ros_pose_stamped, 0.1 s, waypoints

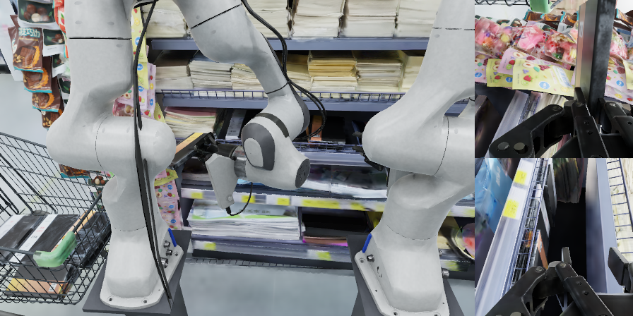R 340 -266 131, 66 74 -11, 8 7 99, 44. L 227 206 170, 53 83 -20, 8 18 98, 13. Camera -525 -3 700, 80 9 -59, 8 -100 -5
right_pose: {position: {x: 0.3402, y: -0.2660, z: 0.1310}, orientation: {x: 0.270, y: 0.695, z: 0.625, w: 0.234}}
right_gripper: {position: 0.0441}
left_pose: {position: {x: 0.2265, y: 0.2058, z: 0.1700}, orientation: {x: 0.206, y: 0.747, z: 0.604, w: 0.185}}
left_gripper: {position: 0.0132}

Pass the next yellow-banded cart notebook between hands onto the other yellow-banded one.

right_pose: {position: {x: 0.3312, y: -0.2592, z: 0.1247}, orientation: {x: 0.226, y: 0.705, z: 0.640, w: 0.204}}
right_gripper: {position: 0.0444}
left_pose: {position: {x: 0.2383, y: 0.1727, z: 0.1775}, orientation: {x: 0.267, y: 0.720, z: 0.600, w: 0.223}}
left_gripper: {position: 0.0002}
